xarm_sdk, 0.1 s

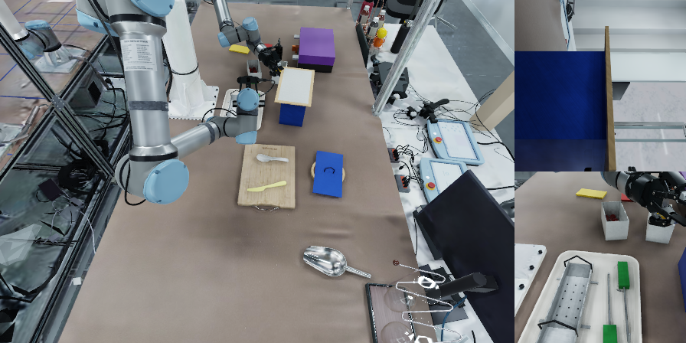R 323 -197 176, -7 70 -71, 100 9 -1, 45. L 464 85 161, 55 -84 0, 1 1 100, 36. Camera 419 -1121 994, -3 57 -82, 100 7 1
right.set_servo_cartesian([322.8, -197.3, 176.0, -179.6, -44.7, 94.8])
right.set_gripper_position(438)
left.set_servo_cartesian([464.1, 85.0, 161.5, 90.0, 0.5, 33.1])
left.set_gripper_position(346)

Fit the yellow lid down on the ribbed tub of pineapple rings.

right.set_servo_cartesian([322.8, -197.6, 175.9, -179.6, -44.7, 94.8])
right.set_gripper_position(435)
left.set_servo_cartesian([452.3, 104.0, 160.7, 90.0, 0.6, 33.1])
left.set_gripper_position(353)
